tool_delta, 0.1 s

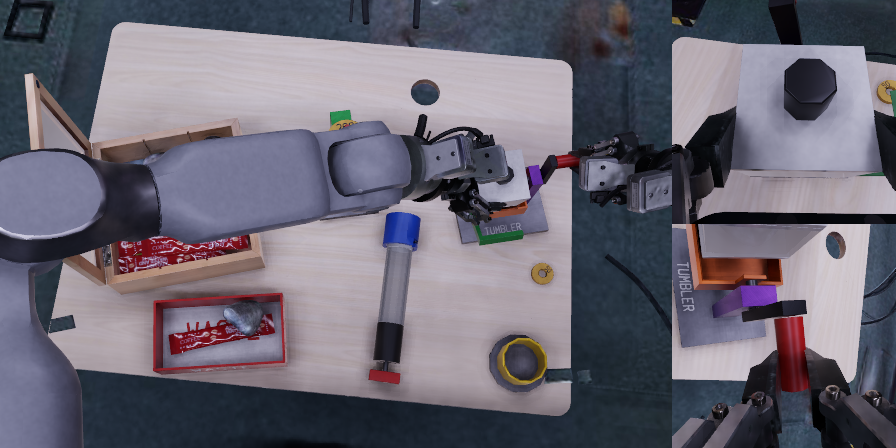R 337 996 392, -33 83 44, -13 -51 85, 19. L 228 1001 365, 66 72 22, 15 16 -98, 70. Camera 1165, 0 96 29, 100 0 0

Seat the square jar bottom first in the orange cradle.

R500500500500500500481 L506498509499499500459
